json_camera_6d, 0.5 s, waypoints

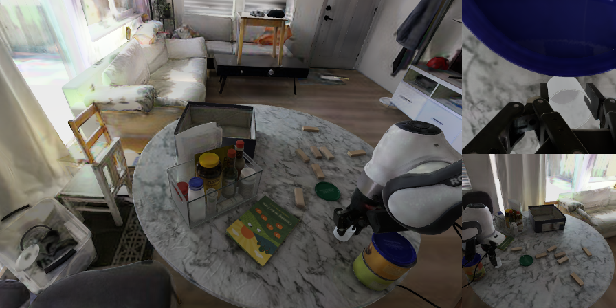R 331 216 631, -6 78 62, -99 3 -14, 45. Camera 578, 7 -78 -62
{"arm": {"position": [0.331, 0.216, 0.631], "rotation": [0.133, 0.619, -0.774, -0.989, 0.034, -0.143], "gripper": 0.045}}

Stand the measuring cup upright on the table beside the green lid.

{"arm": {"position": [0.332, 0.201, 0.620], "rotation": [0.132, 0.619, -0.774, -0.989, 0.033, -0.143], "gripper": 0.005}}
